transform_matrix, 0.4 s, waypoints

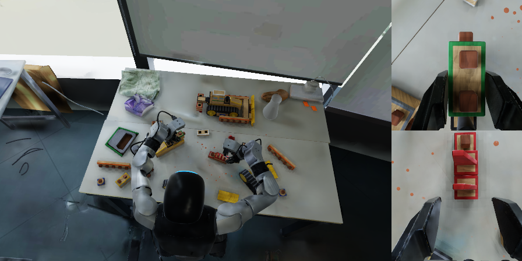R 328 -168 66, 16 46 -87, 94 -34 -1, 51. L 415 90 66, 28 -38 -88, -80 -60 0, 31. Camera -153 -39 1107, 51 3 -86, 7 -100 0
right matrix: 0.296 0.942 0.159 0.328 0.819 -0.336 0.465 -0.168 0.491 -0.007 -0.871 0.066; gripper: 0.051
left matrix: 0.530 -0.800 0.281 0.415 -0.704 -0.600 -0.380 0.090 0.472 0.004 -0.882 0.066; gripper: 0.031

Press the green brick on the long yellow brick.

right matrix: 0.289 0.944 0.157 0.327 0.818 -0.329 0.472 -0.168 0.498 -0.008 -0.867 0.065; gripper: 0.052
left matrix: 0.505 -0.806 0.309 0.412 -0.771 -0.582 -0.259 0.083 0.389 -0.108 -0.915 0.067; gripper: 0.000
